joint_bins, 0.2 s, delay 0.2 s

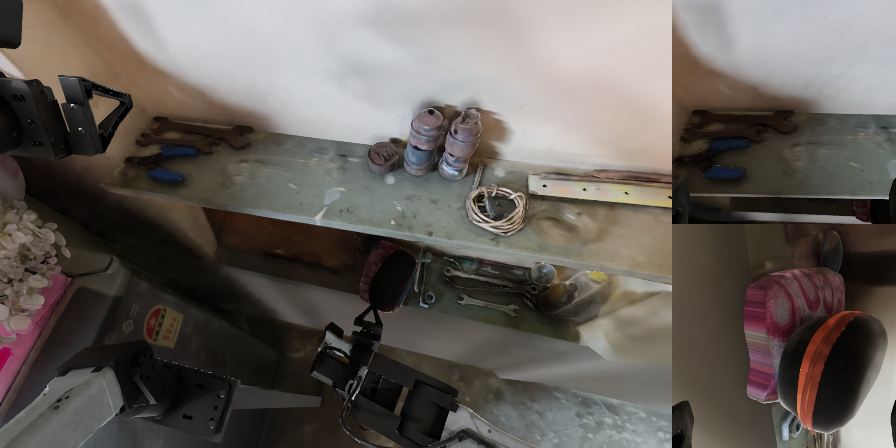R joints 77 206 125 14 57 -21, 230 63 80, 87 1 -50, 50 -8 86, 98. L joints 19 50 64 -49 14 11, 268 359 766, 83 3 -56, 3 -100 -1, 98. Camera 57 -1 1013, 41 20 -89, 23 -97 -11

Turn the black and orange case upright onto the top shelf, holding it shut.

127 128 128 130 128 125 255 128 128 128 128 128 128 255
